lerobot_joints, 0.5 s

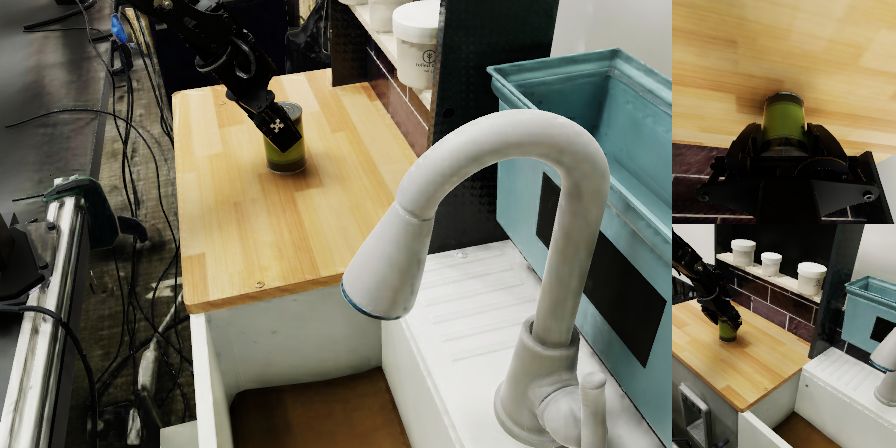R joints 13 1 45 1 16 0, 297 67 193, 49 11 -87, -22 97 -1, 40. Camera 247 -466 484, 15 77 -62, 97 -23 -5
{"j1.pos": 12.6, "j2.pos": 0.5, "j3.pos": 45.1, "j4.pos": 1.4, "j5.pos": 16.1, "j6.pos": 0.0, "grip.pos": 84}

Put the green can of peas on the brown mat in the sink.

{"j1.pos": 6.2, "j2.pos": -7.8, "j3.pos": 45.9, "j4.pos": 1.2, "j5.pos": 24.0, "j6.pos": 0.1, "grip.pos": 70}
